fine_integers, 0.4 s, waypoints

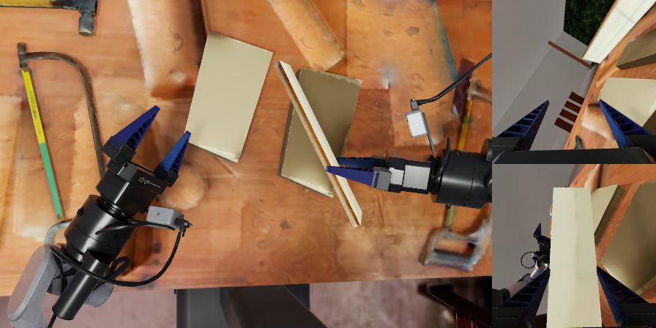R 335 -60 183, 21 90 -38, 22 -42 -88, 88. L 395 215 200, 80 -59 9, -23 -45 -86, 103. Camera 297 200 850, 6 -16 -99, -1 -99 15
33469,-5964,18299,-19761,-819,-3577,8751,39497,21506,19995,-12829,14446,-20779,10340

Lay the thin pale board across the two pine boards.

34703,-2776,20072,-18655,58,-2862,4615,39325,11989,18879,-5807,16383,-23025,10340
